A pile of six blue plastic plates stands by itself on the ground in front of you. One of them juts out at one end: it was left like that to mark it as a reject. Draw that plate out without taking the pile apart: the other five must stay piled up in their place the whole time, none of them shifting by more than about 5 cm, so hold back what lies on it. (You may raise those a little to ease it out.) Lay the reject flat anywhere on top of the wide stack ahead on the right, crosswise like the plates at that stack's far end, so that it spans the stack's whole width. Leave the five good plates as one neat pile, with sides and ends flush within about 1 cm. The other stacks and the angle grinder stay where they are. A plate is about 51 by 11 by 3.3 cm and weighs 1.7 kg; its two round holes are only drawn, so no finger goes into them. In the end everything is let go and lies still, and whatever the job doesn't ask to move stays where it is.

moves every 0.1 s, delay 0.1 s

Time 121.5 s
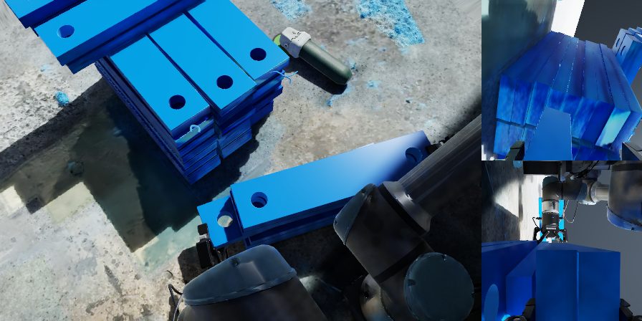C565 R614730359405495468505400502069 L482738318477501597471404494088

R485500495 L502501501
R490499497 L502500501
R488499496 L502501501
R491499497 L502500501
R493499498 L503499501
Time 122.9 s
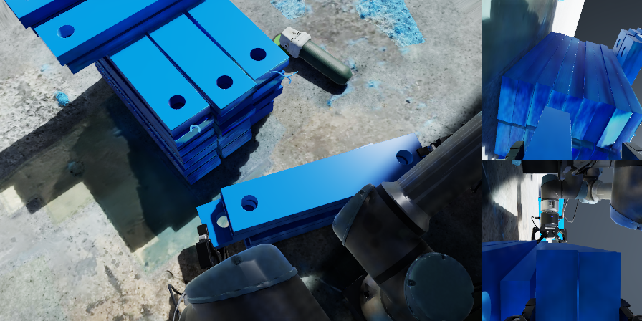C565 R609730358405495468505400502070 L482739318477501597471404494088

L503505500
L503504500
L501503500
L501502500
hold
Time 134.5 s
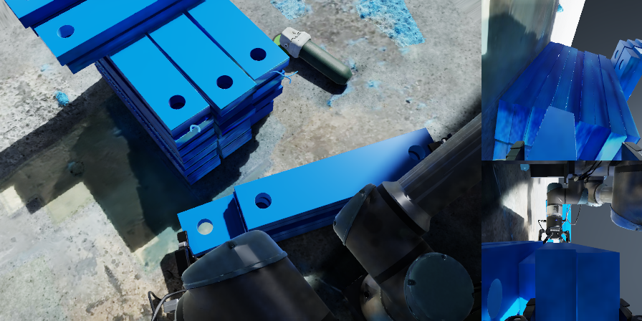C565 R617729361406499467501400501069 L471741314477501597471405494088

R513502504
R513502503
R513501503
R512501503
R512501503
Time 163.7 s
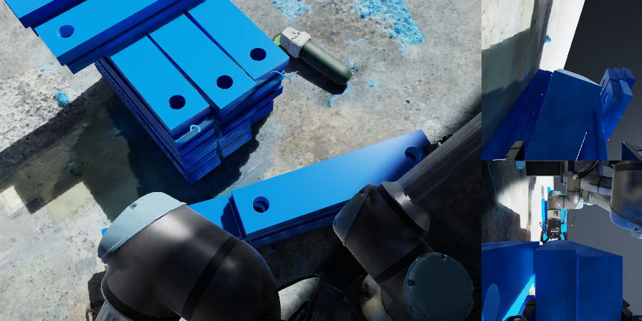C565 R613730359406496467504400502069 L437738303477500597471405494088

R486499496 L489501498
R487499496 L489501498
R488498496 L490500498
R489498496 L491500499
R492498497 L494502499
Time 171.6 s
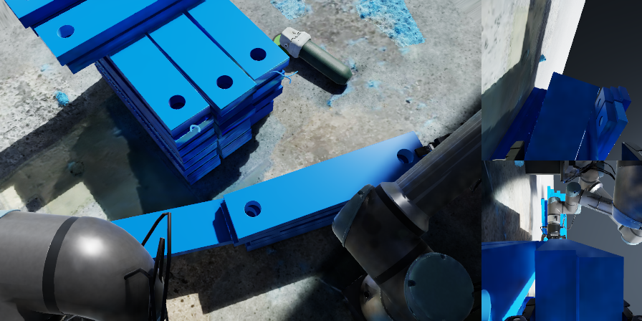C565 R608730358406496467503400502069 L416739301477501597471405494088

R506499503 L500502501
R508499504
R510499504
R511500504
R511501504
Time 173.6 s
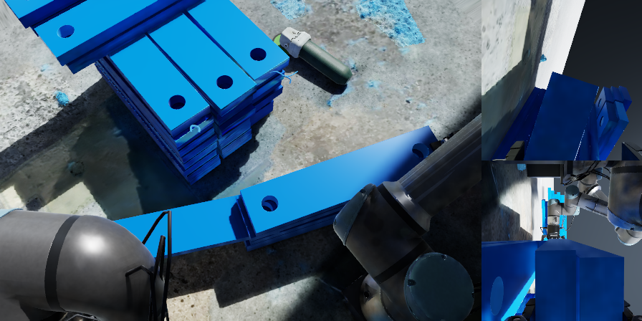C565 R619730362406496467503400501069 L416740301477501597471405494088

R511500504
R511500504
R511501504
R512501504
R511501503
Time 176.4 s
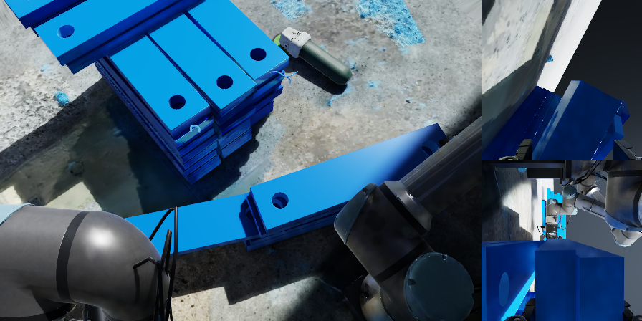C565 R624730364406496467504400502069 L415742300476501597450414488076

L496507498508499476500
L496506498507499479500
L498504499505499486500
L499503499503499491500
L499502500502500495500
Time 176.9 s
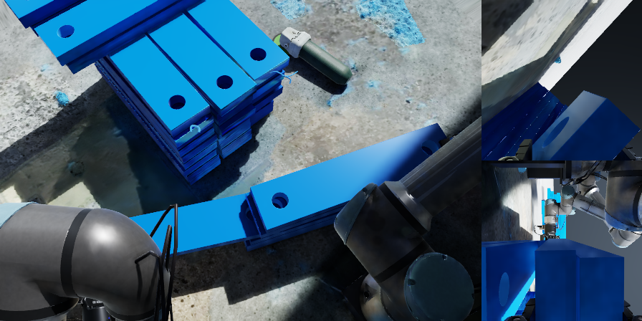C565 R624730364406496467504400502069 L413744299474500597433428482076

hold
hold
hold
hold
hold
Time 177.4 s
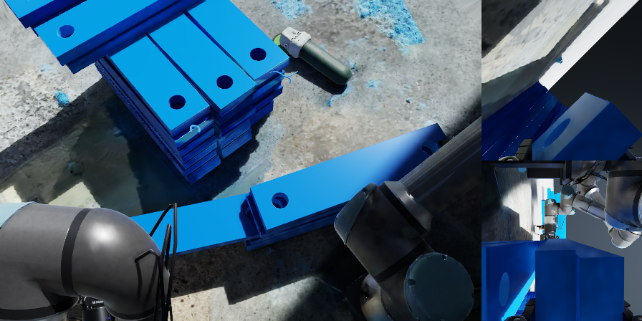C565 R624730364406496467504400502069 L413744299474500597431429482076

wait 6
R499500500
R499500499
R497500499
R496500499 L500500499
R496499498 L499500498
R496499499 L498500498
R494498498 L496500496499499500500
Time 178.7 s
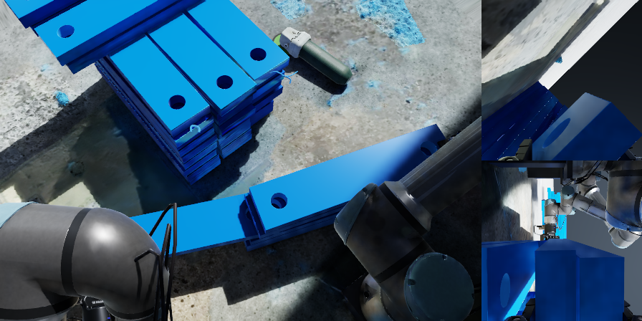C565 R623730363406496467504400502069 L413744299474500597431430482076

R493498498 L494500495
R491498497 L492500493
R489498496 L490499492500498500500
R488499495 L489499491
R487499495 L488499491
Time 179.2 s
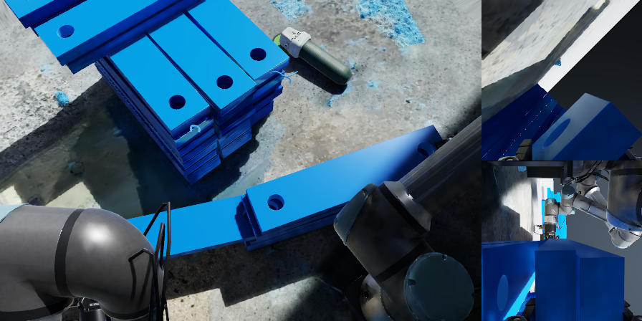C565 R621730362406496467504400502069 L411744297473500596432429481076

R487499495 L488500491
R487498495 L487500490500498500500
R487498495 L487500490
R487498495 L487500490
R487498495 L488501490
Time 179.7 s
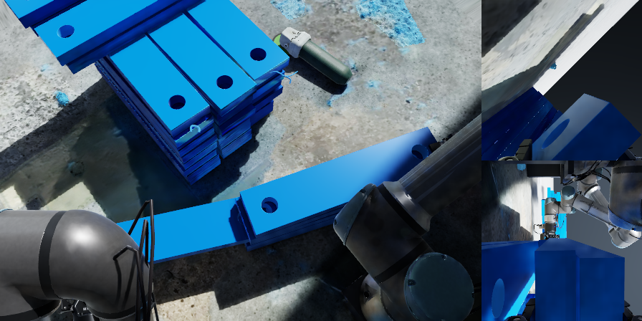C565 R617730361406496467504400502069 L407744295472500596432429480076

R487498495 L488501490500498500500
R487498495 L488501490
R487498495 L488500490
R486498495 L488500490
R486499495 L488500490500498500500
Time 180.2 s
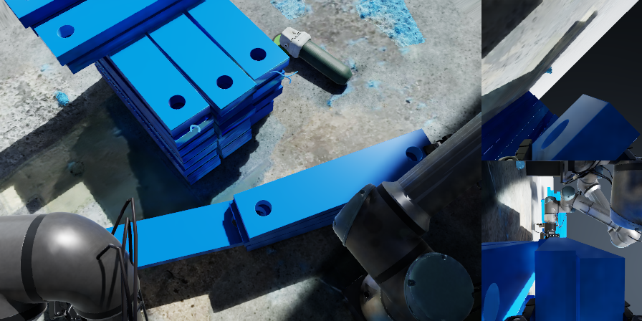C565 R613730359406496467504400502069 L404744292470500596432429479076

R486499495 L488500490
R487499495 L487500490
R488499496 L489500491
R490498496 L490500492
R493498498 L493500495
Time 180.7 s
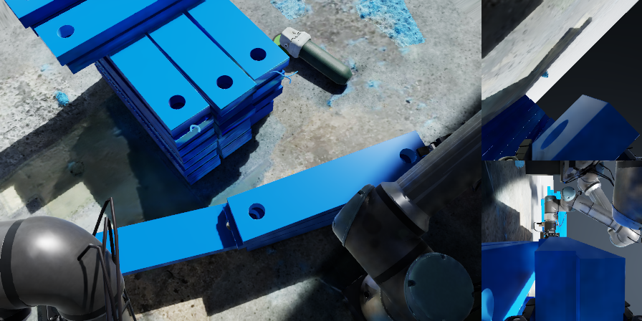C565 R609730358406496467504400502069 L400744289469500595433429478076

R497498499 L495500497
R501498500 L497500499
R503499501 L498499500
R506499502
R508499503
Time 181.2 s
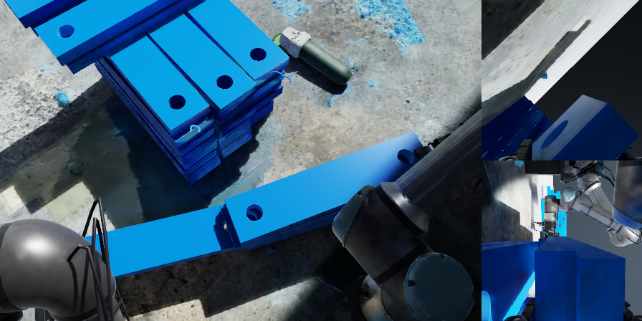C565 R608730358406496467504400502069 L400744289469500595433429478076

R510499504
R511499504
R511499504
R511499503
R511499503
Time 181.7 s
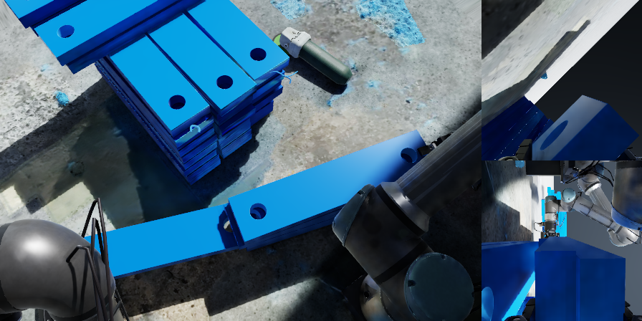C565 R611730359406496467503400501069 L399744289469500595433429478076

R511500503
R511500503
R511500503
R511499503
R511499504
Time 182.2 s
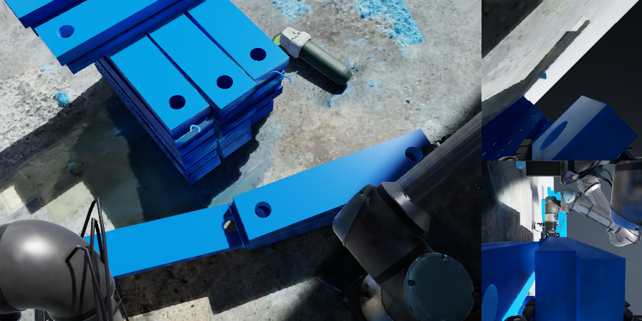C565 R614730360406496467503400501069 L399744289469500595433429478076

R511499504
R511499504
R511500503
R511500503
R511500503
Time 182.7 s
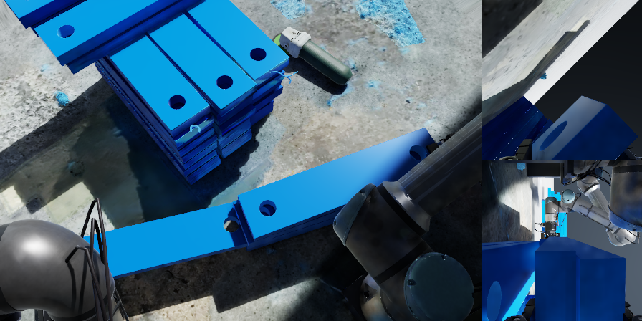C565 R616730361406496467503400501069 L399744289469500595433429478076

R511499503
R511499503
R511499503
R511499503
R511499504
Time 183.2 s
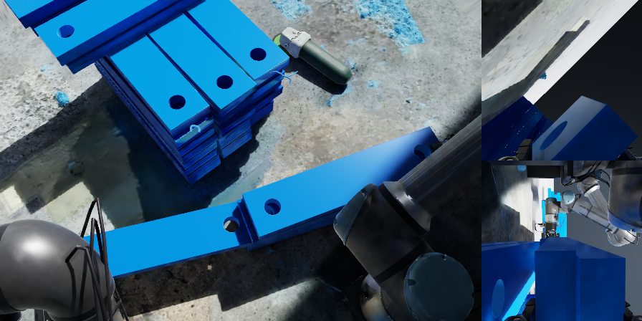C565 R619730361406496467503400501069 L399744289469500595433429478076

R511500504
R511500504
R510500503
R509499502
R507499502
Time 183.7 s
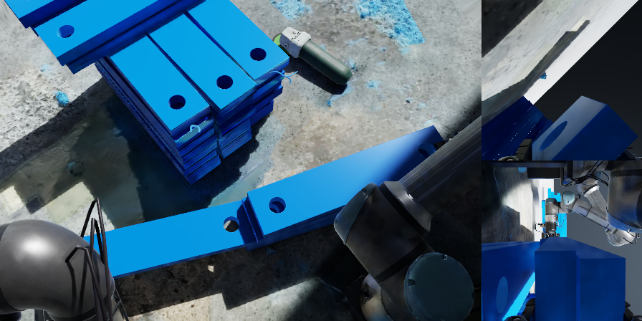C565 R622730362406496467503400502069 L399744289469500595433429478076

R505499501
R504499501
R503499500
R502499500
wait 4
L500501500500499500460
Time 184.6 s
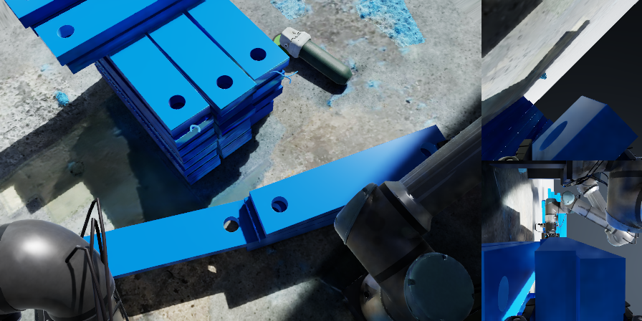C565 R623730362406496467503400501069 L399744289469500595433429478076

L500501500500499500460
L500500500500499500460
hold
L499499499500499500460
L499499499500499500460
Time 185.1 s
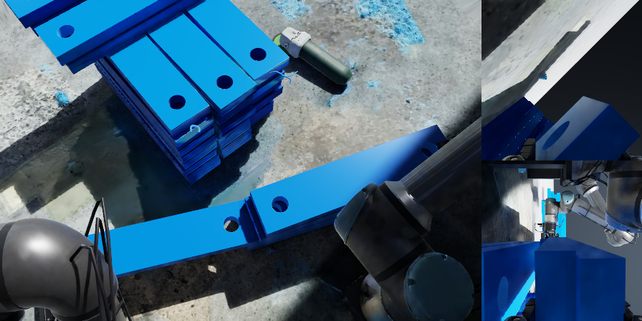C565 R623730362406496467504400502069 L400744289469500595433429478070

L498499499500500500460
hold
hold
hold
hold
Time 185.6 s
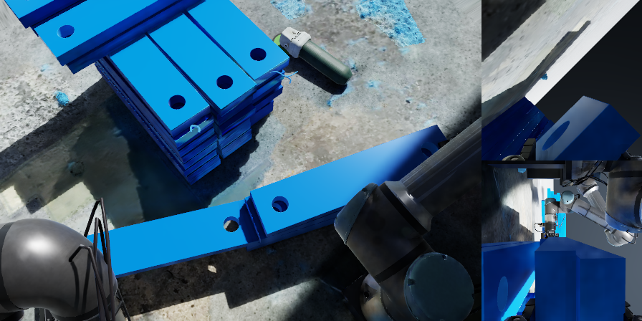C565 R623730362406496467504400502070 L400744289469500595433429478070

R499501500
R498501500
R497501499
R496501499
R495501498 L498499499
R495500498 L499499498501498500490
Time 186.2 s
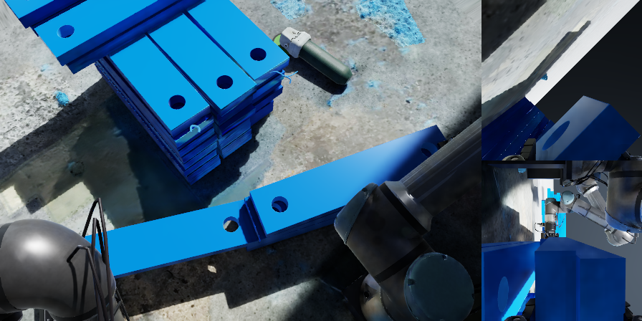C565 R623730362406496467504400502069 L399744289469501595433429479070

R494499498 L499499496
R494499498 L498499494
R494499498 L498499492501497500490
R494499498 L498499491
R493499498 L498499490500497500490
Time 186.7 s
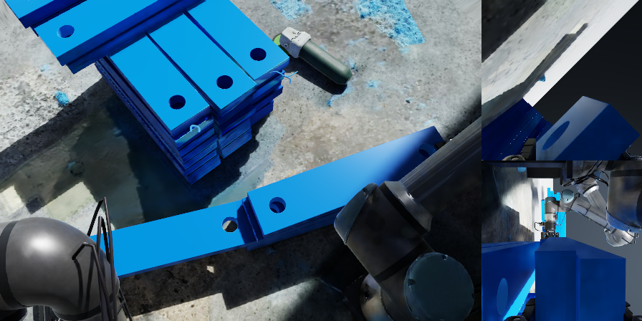C565 R621730362406496467504400502069 L399744287467500594433429477070

R493499498 L498499490500497500490
R494499498 L498499490
R495499499 L498499491
R496499499 L499499493
R497499500 L499499495
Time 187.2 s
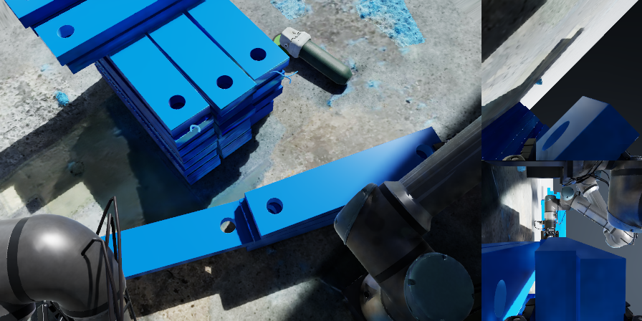C565 R620730361406496467504400502069 L398744284465500594434429476069

L499499497
R499499500
R501499501
R502499501
R503499502
R505499502
R506499503
R506500502
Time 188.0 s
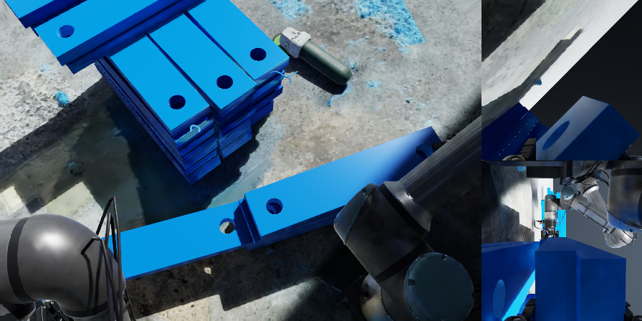C565 R620730361406496467504400502070 L398744284465500594434429475070

R506500502
R506501502
R507501502
R507501502
R506500502
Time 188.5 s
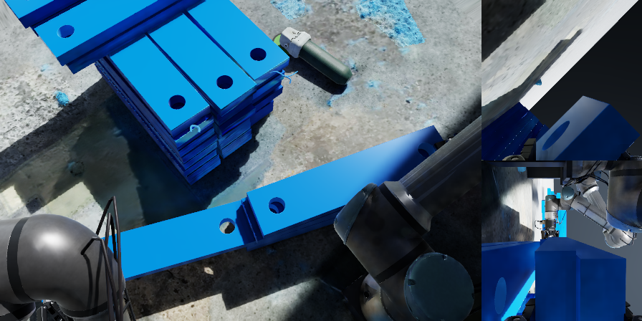C565 R622730362406496467503400502069 L398744284465500594434429476069

R506500501
R504500501
R503500500
R502500500499500501460
R502500500499500501460
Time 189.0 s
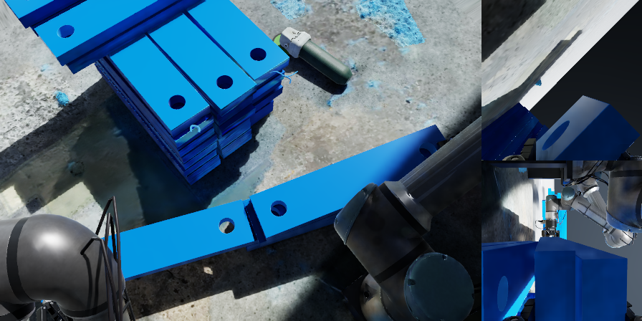C565 R623730363406496467503400501072 L398744283465500594434429475069

R501500500499500501460
hold
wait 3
R502500499 L500498501
R503500500 L500496502
R504500500 L499492502
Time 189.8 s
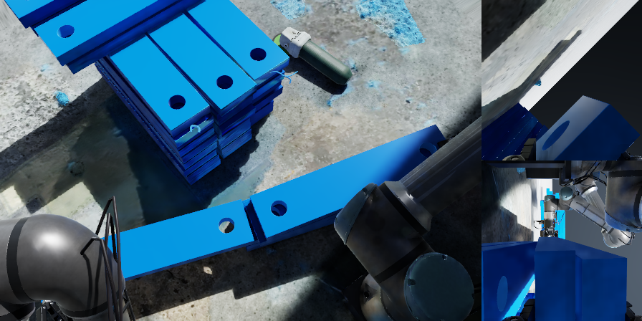C565 R623730363406495467504400502072 L398744284465500593434429475069

R505500500 L498489502
R504502500 L494483503
R503503500501500499490 L490477505
R502505500501500498490 L483463508
R501506500502500497490 L478452512
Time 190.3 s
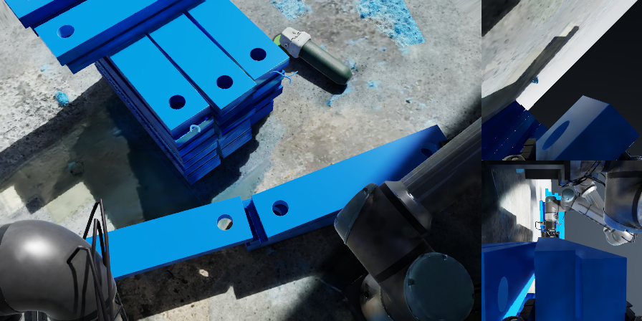C565 R624730363406495467505400502072 L396739285465500594434429475069

R501508500502500496490 L476441515
R500509499502500496490 L475434517
R499508499502500496490 L479430518
R499508500502500496490 L483427519
R499508500502500496490 L488426519500499499490
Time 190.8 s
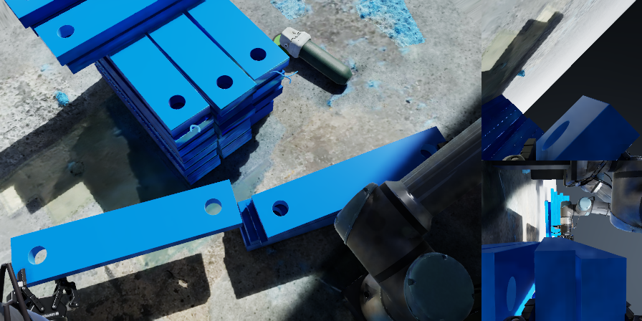C565 R624732362406499467501400501070 L390720290465500593434429475069

R499508500502500496490 L491425520
R499508500502500496490 L495425522500496499490
R499508500502500496490 L498425524500493500490
R499509500502500496490 L506429531500491500490
R499509500502500495490 L512434537500489500490
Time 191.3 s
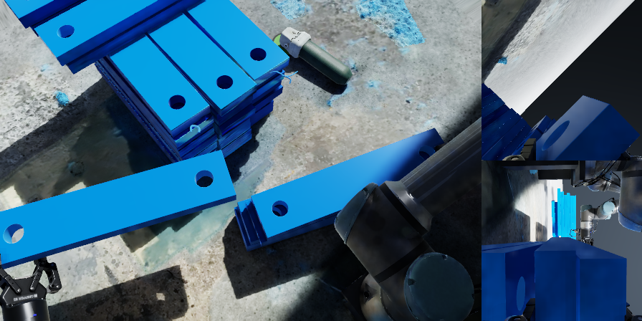C565 R624735362406502467498400500069 L388698297461500592435429473069

R499509500502500495490 L523447545500489500490
R499509500502500495490 L531458551500488500490
R499509500502500496490 L539472555500488500490
R499508500502500497490 L545482557500488500490
R499508500 L549490559500488500490
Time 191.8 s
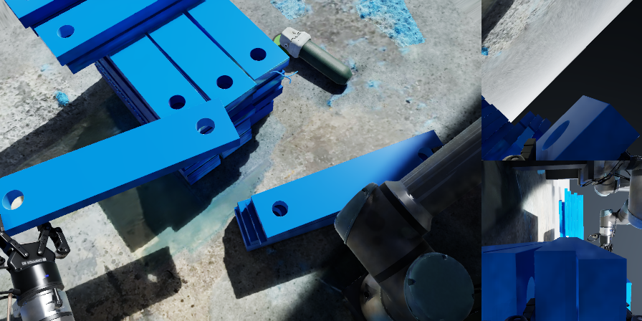C565 R623737362406506467494400499069 L396684311450500586439429465069

R500507501 L551496559500488500490
R500507501 L552499560500488500490
R500508501 L552501560500488500490
R500507501 L552501560500489500490
R500505501 L552502560500489500490
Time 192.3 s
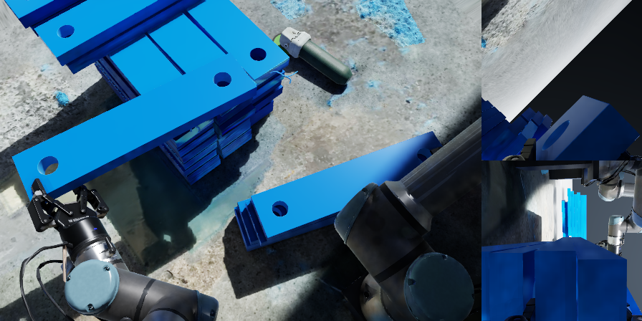C565 R623739362406507467493400498069 L411683329439500579444429457069

R500504501 L552502560500489500490
R500503501 L552502560500488500490
R500503501 L552504559500490500490
R500503501 L553505559500492500490
R500502501 L550509552500495500490
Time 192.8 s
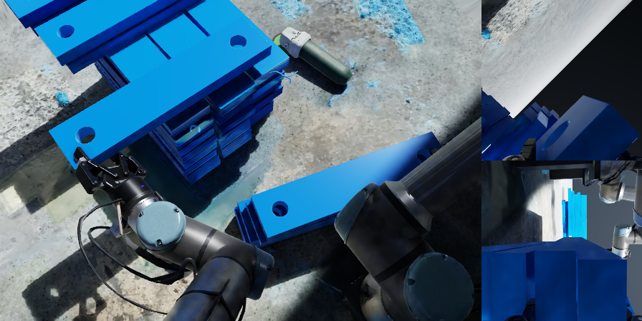C565 R623739362406507467493400498069 L427684346431500572449429451069

R500502501 L547513545
R500502501 L539515534
R500502501 L532517524
R500502501 L522513515
R500502501 L513509509
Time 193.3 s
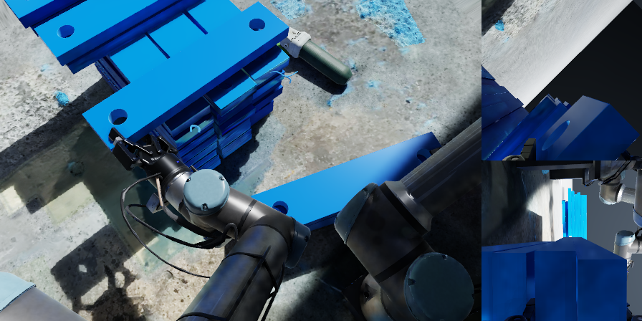C565 R623739362406507467493400498069 L440688357429500570451429450069

R500502501 L508505505
L504503503
L502502502
L502501502
hold
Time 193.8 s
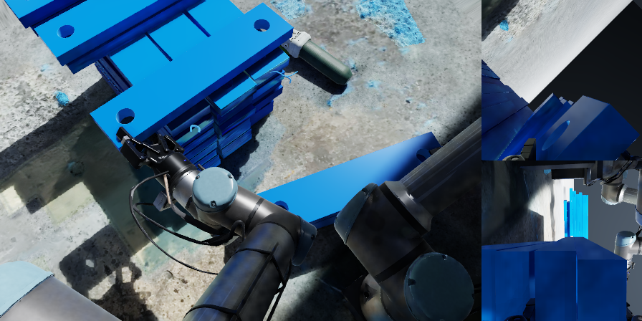C565 R623740362406508467492400497069 L442689358429500570451429450069

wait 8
R500500499 L499502499
R500501500 L499503499
R500502500 L499506499
R500503500 L499509499
R499503500 L499511499
R499502500 L499513499
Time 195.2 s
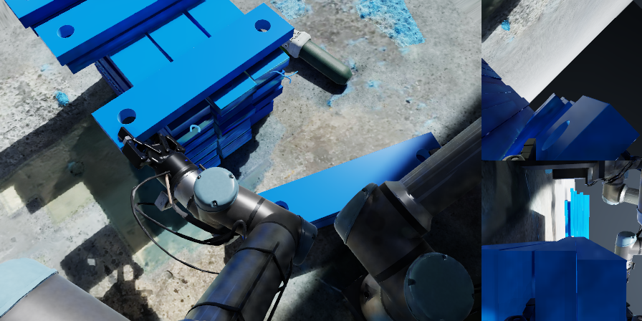C565 R623741362406508467492400497069 L442691358429500570451429450069

L499512499
L499511499501500499490
L499508500
L500505500
L500503500
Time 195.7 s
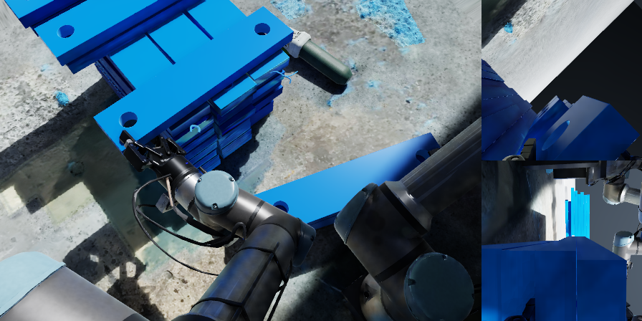C565 R623741362406509467492400497069 L442694358429500570450429450069

hold
hold
hold
hold
R500500500499500500519 L499500500500500500518
R500501500499500500519 L499500499500500500518
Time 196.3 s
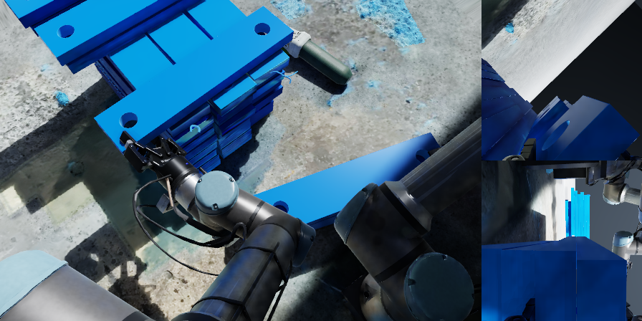C565 R623741362406509467492400497069 L442694358429500570450430449069

R500502500499500500519 L499502499500500500518
R500502500499500500519 L499505499500500500518
R504501501499500500517 L504505495499500500517
R508501502 L509505489
R515500504499500501500 L518505479
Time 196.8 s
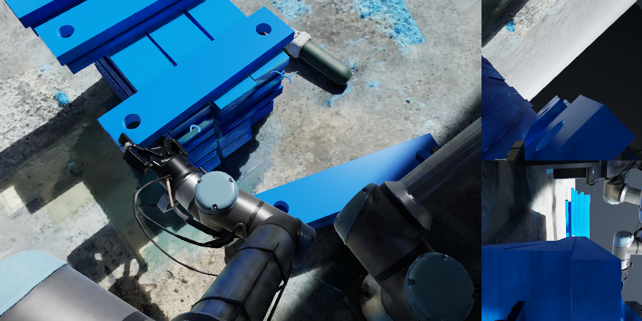C565 R623742363406509467492400498088 L442694358429500570449431448087

R521499504 L526504471
R527499503499501503500 L537504460
R530500502498501505500 L546504451
R531501499498501506500 L553508447497504505500
R531503495498501507500 L556512445496509509500
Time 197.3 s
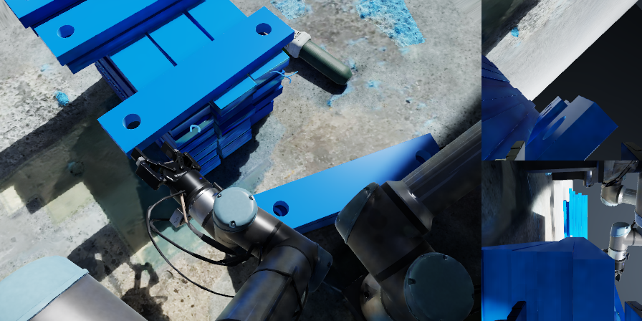C565 R630742364406506468494400498088 L453696347429500570449431449087

R527503493498501506500 L558515445494514514500
R523504491498501505500 L558517446492519518500
R516503493498500504500 L558517446491522521500
R510502495 L558517446491524523500
R506501496 L559517446491525524500
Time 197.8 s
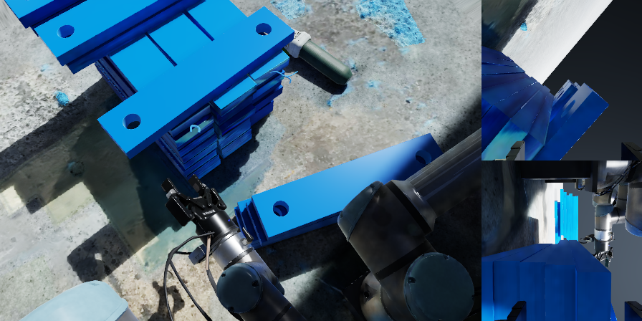C565 R637743362405500468500400500088 L470701331443495582453420462087

R503500498 L558517447491525524500
R502500498 L559518447490525525500
L559519448490525525500
L559523451490525525500
L560527453490526525500
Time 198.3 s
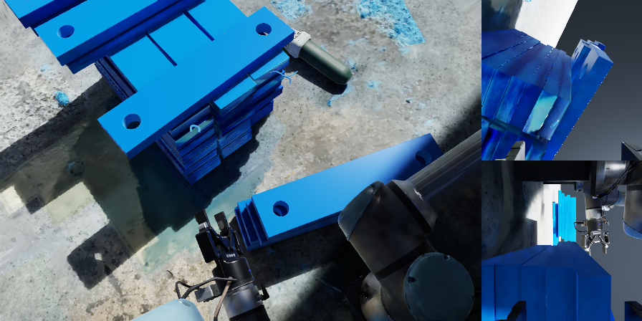C565 R638743361405500468500400500088 L488706314468491594466408480087

L560534459491526524500
L560540465491526524500
L558548473491526524500
L556554480491525525500
L553560490492521521500
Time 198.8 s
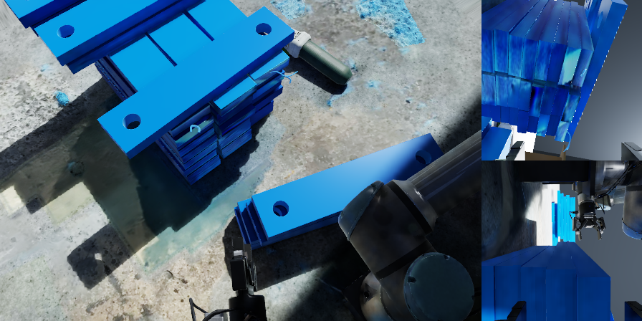C565 R638743361405499468501400501088 L506717303497495600486401494087

L550565498494516517500
L543564504495511511500
L537561507497506507500
L528551508498503505500
L521542508499502503500
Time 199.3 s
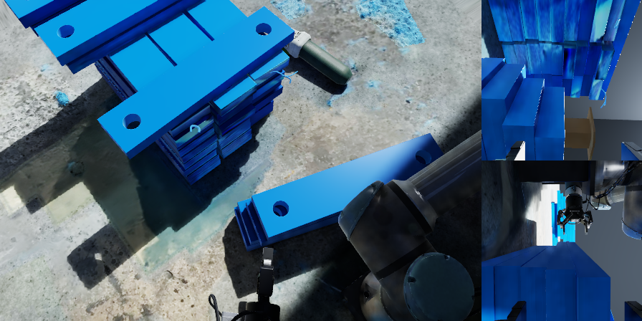C565 R638743361405499468501400501088 L521735303511499599498400500087

L513529505
L507519503
L502511502
L500506501
L499504500
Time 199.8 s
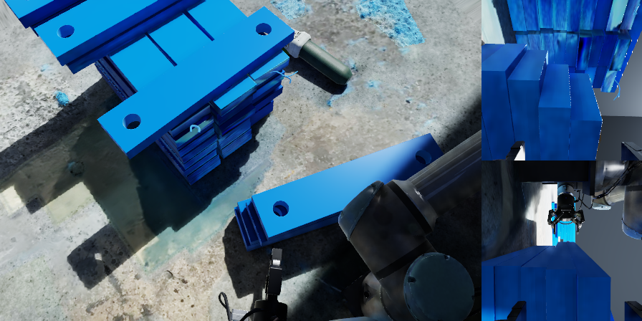C565 R638743361405499468501400501088 L525741304512500599498400500087

L498503500
L498502499
L498502499
L498502499
L498502499
L498502499
L498502500
L498501500
L498501500
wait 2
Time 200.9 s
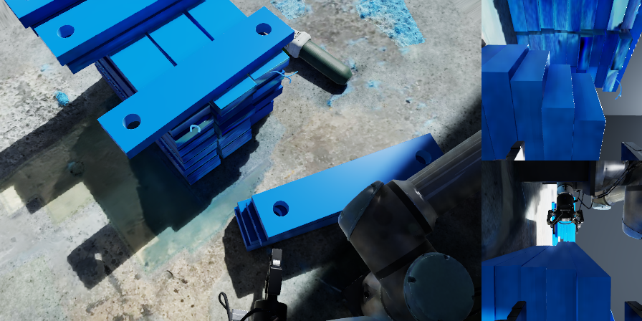C565 R638743361405499468501400501088 L524742304512500599500400500087

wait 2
R500500500500500500460 L499500500500499501460
R500500500500500500460 L500500500500499500460
R500500500500500500460 L500500500500500500460
hold
R500500500500500500460 L501499500500500500460
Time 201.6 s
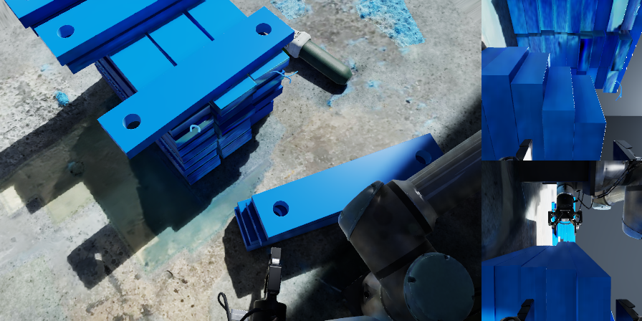C565 R638743361405499468501400501062 L524742304511500599500400500062

R500500500500500500460 L501499500500500500460
R500500500500500500474 L501499500500500500461
R500500500500500500474 L501499500500500500462
R500500500500500500484 L501499500500500500470
L501499500500500500483
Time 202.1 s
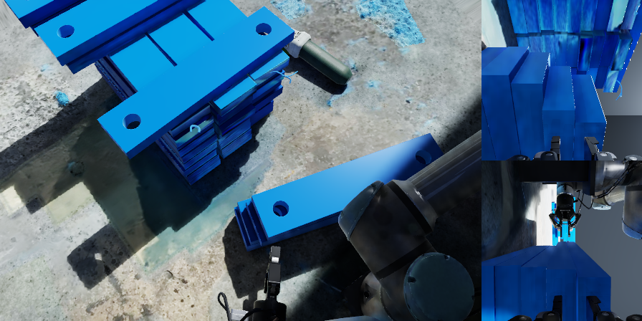C565 R638743361405499468501400501022 L524742304511500599500400500012

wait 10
R499500500
R498500499
R497499499
R497499499
R496499499
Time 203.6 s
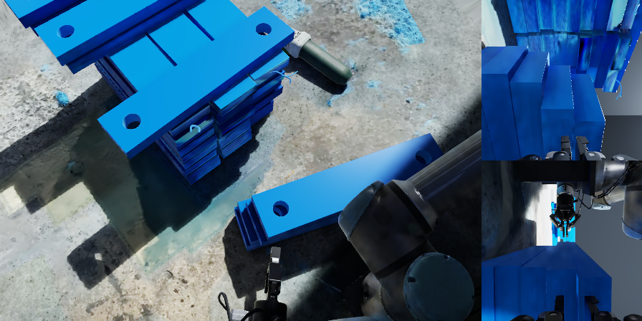C565 R637743361405499468501400501022 L524742304511500599500400500009

R496499499
R495498498
R494498498
R493498498
R492498497
